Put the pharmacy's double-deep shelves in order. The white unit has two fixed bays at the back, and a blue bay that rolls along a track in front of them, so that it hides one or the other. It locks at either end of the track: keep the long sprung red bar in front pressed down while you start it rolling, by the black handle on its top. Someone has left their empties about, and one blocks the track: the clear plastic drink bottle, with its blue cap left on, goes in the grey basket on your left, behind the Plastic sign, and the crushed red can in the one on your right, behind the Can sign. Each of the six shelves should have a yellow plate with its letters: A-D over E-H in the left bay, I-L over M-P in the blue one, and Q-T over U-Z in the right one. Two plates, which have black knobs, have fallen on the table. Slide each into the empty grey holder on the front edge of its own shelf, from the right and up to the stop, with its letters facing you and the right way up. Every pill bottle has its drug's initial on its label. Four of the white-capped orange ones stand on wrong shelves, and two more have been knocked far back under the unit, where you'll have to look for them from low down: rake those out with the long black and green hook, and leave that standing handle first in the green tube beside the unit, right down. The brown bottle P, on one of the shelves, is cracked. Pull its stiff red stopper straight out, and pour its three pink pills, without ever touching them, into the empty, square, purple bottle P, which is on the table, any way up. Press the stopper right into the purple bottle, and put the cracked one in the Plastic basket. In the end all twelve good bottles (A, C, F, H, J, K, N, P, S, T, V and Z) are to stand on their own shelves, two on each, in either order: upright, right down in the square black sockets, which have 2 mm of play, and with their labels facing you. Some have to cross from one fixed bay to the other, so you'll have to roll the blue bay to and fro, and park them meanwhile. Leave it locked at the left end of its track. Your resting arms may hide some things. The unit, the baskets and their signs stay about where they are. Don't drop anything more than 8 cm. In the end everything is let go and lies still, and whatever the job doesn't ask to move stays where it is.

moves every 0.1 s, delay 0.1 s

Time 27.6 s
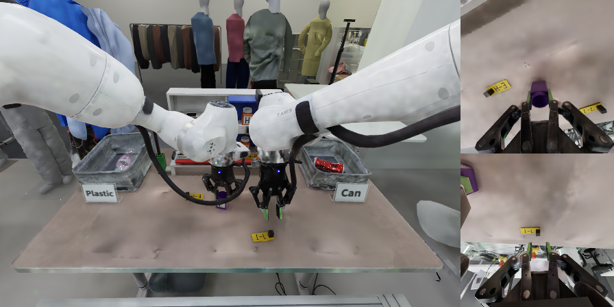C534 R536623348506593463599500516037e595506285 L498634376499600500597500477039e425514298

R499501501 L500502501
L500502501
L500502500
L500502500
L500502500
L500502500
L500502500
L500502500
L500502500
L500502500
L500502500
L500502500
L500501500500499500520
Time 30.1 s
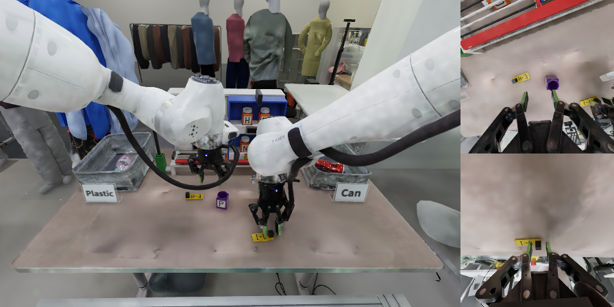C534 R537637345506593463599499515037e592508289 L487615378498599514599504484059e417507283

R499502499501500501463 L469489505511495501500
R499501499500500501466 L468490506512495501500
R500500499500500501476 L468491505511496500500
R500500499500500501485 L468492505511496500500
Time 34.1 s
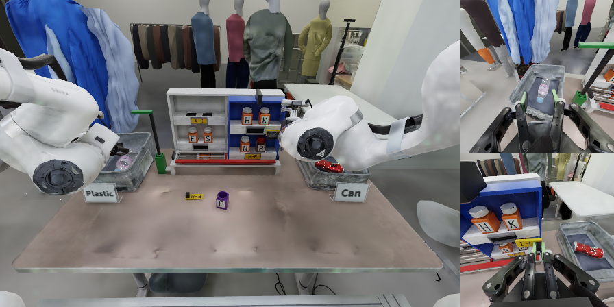C534 R553588417508542591600499491014e598504276 L398589395465534587593500538059e415506246

R499502509504499500490
R498502507503499500490
R498500504
hold
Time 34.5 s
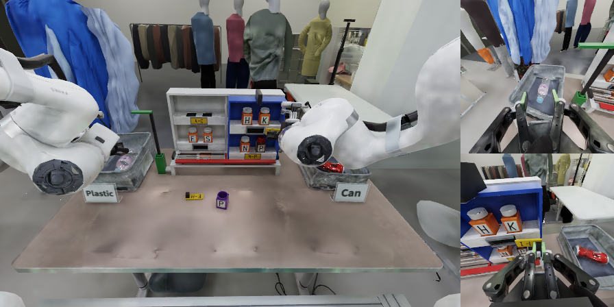C534 R553589420507538592600499493014e598505279 L398589395465534587593500537059e415506246

hold
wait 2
R500500504
R500500508
R500501511
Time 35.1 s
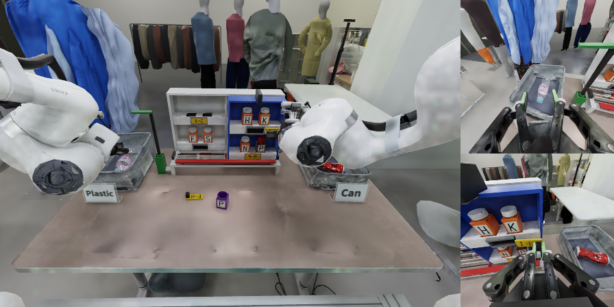C534 R552589421507537593600500492014e598505280 L398589395465534587593500537059e415506246

R501502511499501500490
R501501506
R500500502
R497500500
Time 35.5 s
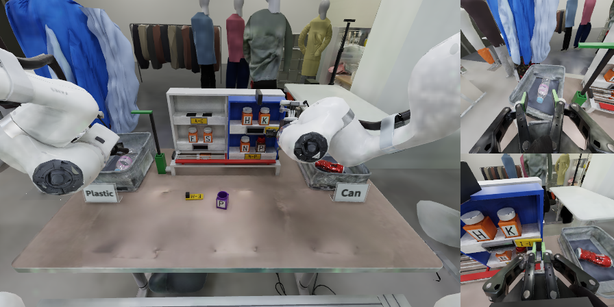C534 R553589424508537592600500492014e599505283 L398589395465534587593500537059e415506246

R495500500500499499490
R494500500
R494501501500498500490
R492500502500497500490
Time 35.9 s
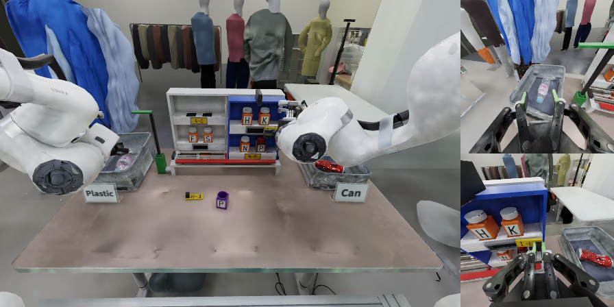C534 R551589424507537593600499493014e599505283 L398589395465534587593500537059e415506246

R492500502500496501490
R491499502500496501490
R492499501500496500490
R491499501500497500490
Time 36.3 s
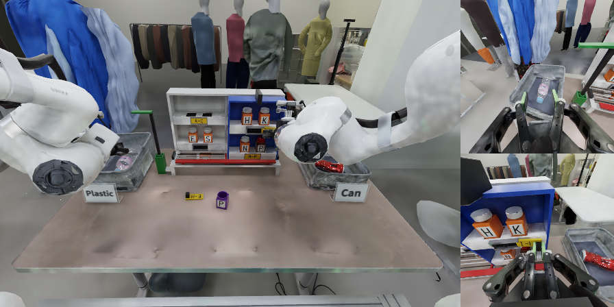C534 R549589424503537593600499497014e599506284 L398589395465534587593500537059e415506246

R491499501500497500490
R490499501500497501490
R490499501500497501490
R488499501
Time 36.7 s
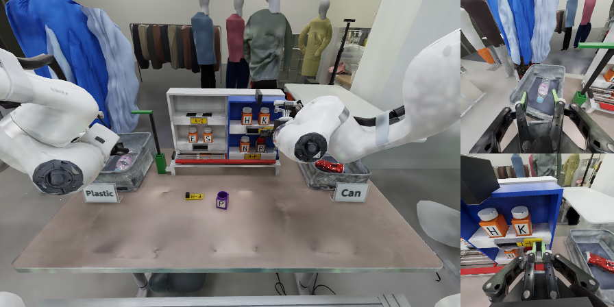C534 R546589425499537593600499501014e599506285 L398589395465534587593500537059e415506246

R487499501
R486499500
R486499500
R483499500
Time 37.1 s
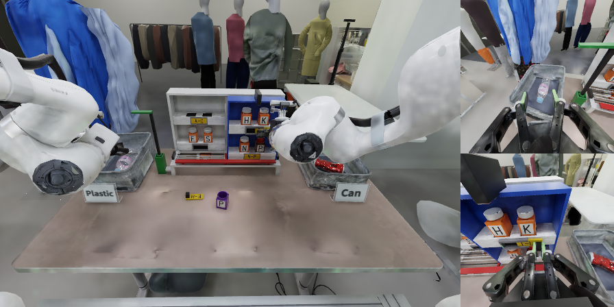C534 R543589425499537593600499501014e599506286 L398589395465534587593500537059e415506246

R481499500
R485499500
R490499500
R490499499
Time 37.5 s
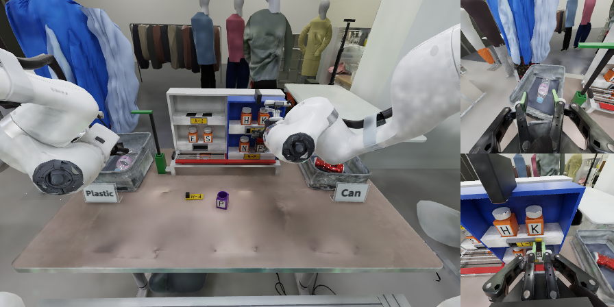C534 R538589425499537593600499501014e598507288 L398589395465534587593500537059e415506246

R487499499
R488499499
R493499499
R497499499
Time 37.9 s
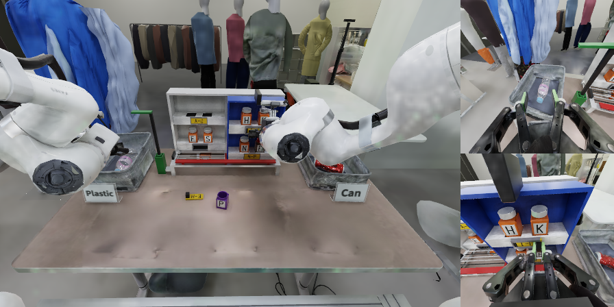C534 R535590425499537593600500501014e598507289 L398589395465534587593500537059e415506246

R497499499
R497499499
R498499499
R498499499
R498499499
R498499499
R498499499
R498499499
R498499499
R498499499
R498499499
R495499499
R492499499
R492499499
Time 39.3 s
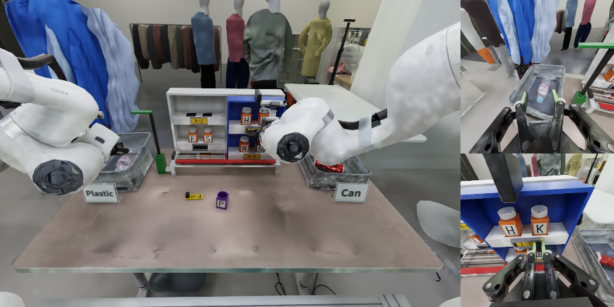C534 R535590425499537593600499501014e598507289 L398589395465534587593500537059e415506246

R493499499
R496499499
R496499499
R496499499
R496499499
R496499499
R496499499
R496499499
R496499499
R496499499
R496499499
R496499499
R496499499
R496499499
R497499499
R498499499
R499499499500499500514
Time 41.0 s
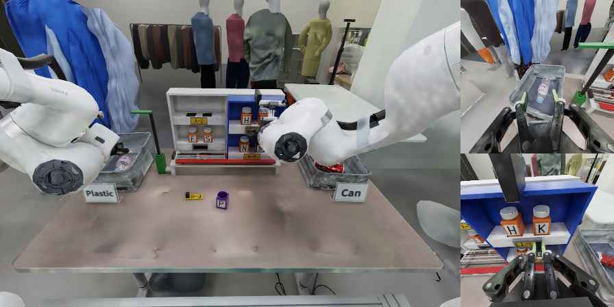C534 R534590425499537593600499501014e598507289 L398589395465534587593500537059e415506246

R499499499500499500510
R499499499500499500510
R503500501
R504495490
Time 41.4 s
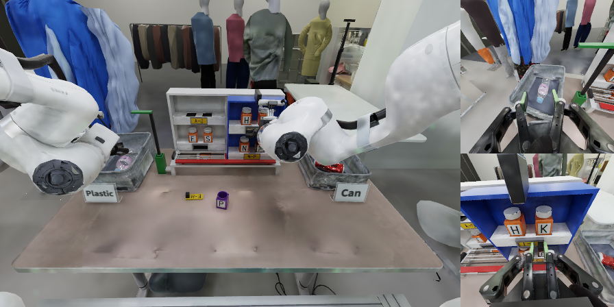C534 R533589424498537593600499503024e597507288 L398589395465534587593500537059e415506246

R503489477
R502479472500500499500
R501475477500500498500
R494486486498497491512
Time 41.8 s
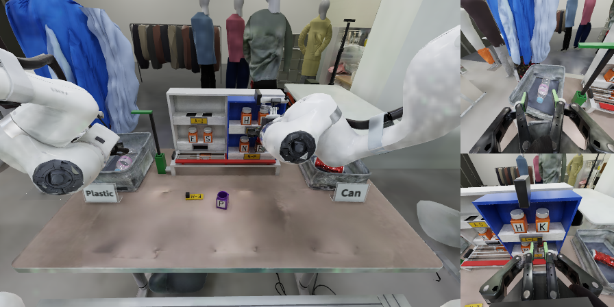C534 R533583416498537593600499503024e596505279 L398589395465534587593500537059e415506246

R489497488497494485512
R485507490497493483510
R486507492498493483500
R486510494497493484500
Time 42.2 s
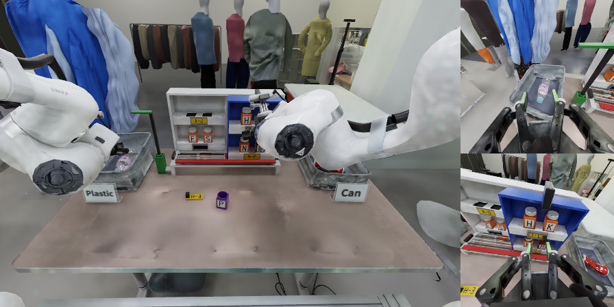C534 R528581411497540592597477513037e596505274 L398589395465534587593500537059e415506246

R485511494497493483500
R484510495497493483500
R484510494498493484500
R485509494497492484500
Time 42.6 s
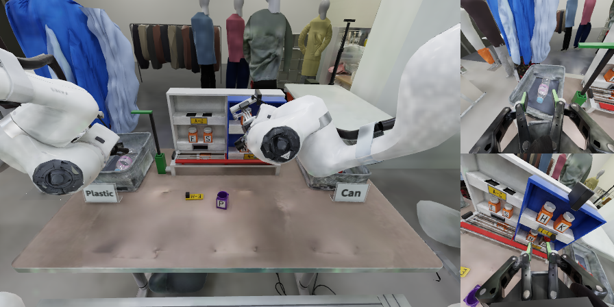C534 R521585408497544590586455525037e595505277 L398589395465534587593500537059e415506246

R486510494497492484500
R485509495496492484500
R485510494496492484500
R485509495496492484500
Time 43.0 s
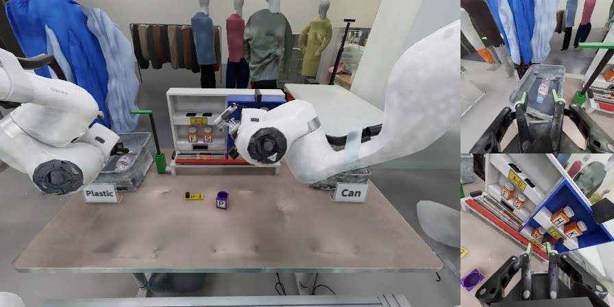C534 R515589404496548588568437538037e594506280 L398589395465534587593500537059e415506246

R486510494497491484500
R485510494496491484500
R486510495496491484500
R485508495496491485500
